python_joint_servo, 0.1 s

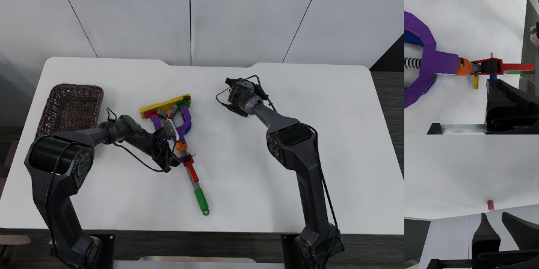R joints 23 142 -107 -59 42 -90, 575 -198 57, 62 -34 -71, 48 88 -1, 37. L joints -17 115 -56 -54 50 88, 269 81 69, -16 -60 -78, -84 -33 43, 13. Camera -9 15 903, 41 -3 -91, -1 -100 3
right.servo_j([0.393, 2.480, -1.867, -1.030, 0.740, -1.569])
right.gripper.move(0.037)
left.servo_j([-0.289, 2.004, -0.979, -0.951, 0.866, 1.527])
left.gripper.move(0.013)

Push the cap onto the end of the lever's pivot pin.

right.servo_j([0.395, 2.480, -1.884, -1.019, 0.745, -1.589])
right.gripper.move(0.038)
left.gripper.move(0.000)
